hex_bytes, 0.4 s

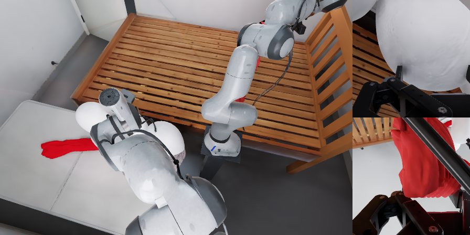R 446 575 898, -90 44 -4, -10 -28 -95, 58. L -259 811 483, -11 94 32, -94 0 -33, 87. Camera 1290, 0 86 51, 100 0 0

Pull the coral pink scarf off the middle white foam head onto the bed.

96E8274628CD77668FCBB800800800800800800017
